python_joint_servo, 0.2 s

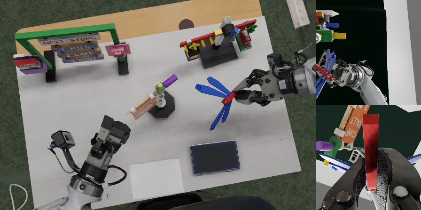R joints -2 -22 -20 -89 97 34 45, 387 -203 215, 6 86 -51, -88 -19 -43, 10. L joints 39 -26 12 -126 -35 -35 46, 359 98 309, 84 -54 7, -1 12 99, 115. Camera 225 27 1186, 17 -3 -99, -17 -98 0
right.servo_j([-0.030, -0.376, -0.356, -1.546, 1.685, 0.595, 0.777])
right.gripper.move(0.010)
left.servo_j([0.676, -0.460, 0.217, -2.201, -0.610, -0.606, 0.802])
left.gripper.move(0.115)

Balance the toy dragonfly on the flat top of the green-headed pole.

right.servo_j([-0.028, -0.338, -0.325, -1.672, 1.928, 0.651, 0.534])
right.gripper.move(0.000)
left.servo_j([0.717, -0.518, 0.210, -2.199, -0.429, -0.480, 0.972])
